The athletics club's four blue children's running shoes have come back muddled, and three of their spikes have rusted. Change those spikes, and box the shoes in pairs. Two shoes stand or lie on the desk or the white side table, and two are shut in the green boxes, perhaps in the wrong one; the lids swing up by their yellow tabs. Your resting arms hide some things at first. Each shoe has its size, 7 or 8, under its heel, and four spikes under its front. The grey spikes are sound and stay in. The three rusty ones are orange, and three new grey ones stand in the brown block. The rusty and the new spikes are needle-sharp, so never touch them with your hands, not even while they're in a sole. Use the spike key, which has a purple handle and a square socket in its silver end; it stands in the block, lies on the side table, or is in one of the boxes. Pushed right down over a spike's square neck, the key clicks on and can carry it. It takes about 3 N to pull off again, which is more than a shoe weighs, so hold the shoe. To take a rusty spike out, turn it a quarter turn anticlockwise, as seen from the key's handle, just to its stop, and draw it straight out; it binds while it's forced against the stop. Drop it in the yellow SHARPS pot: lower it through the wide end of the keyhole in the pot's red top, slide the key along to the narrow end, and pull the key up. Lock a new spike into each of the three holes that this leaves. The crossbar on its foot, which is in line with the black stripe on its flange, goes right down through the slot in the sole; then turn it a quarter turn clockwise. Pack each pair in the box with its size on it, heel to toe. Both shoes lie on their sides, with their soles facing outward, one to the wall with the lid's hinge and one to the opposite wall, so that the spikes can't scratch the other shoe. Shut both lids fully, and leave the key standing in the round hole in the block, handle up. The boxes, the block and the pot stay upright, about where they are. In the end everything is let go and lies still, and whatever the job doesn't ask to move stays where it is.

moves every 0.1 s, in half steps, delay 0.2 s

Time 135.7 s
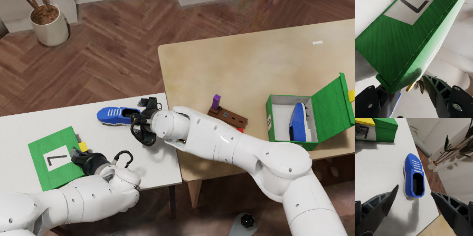C561 R464750389448571548512450586076e560678312 L419748359434542562440420491044e417666281

R491516507
R493512505
R491512505
R491512505
R491512505
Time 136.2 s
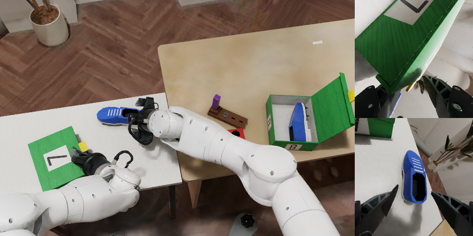C561 R462754391448571548512450586077e553679310 L419748359434542562440420491044e417666281

R491512505
R493512505
R496508501
R498504500
hold
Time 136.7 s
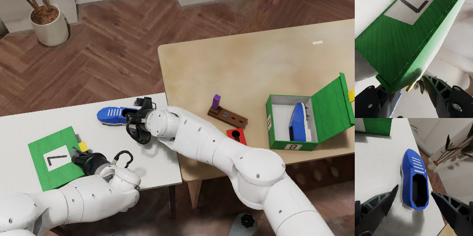C561 R460756393448571548513450586077e547679309 L419748359434542562440420491044e417666281

hold
hold
hold
R498500498500500500460
R500500498500500500460
R500500500500500500460
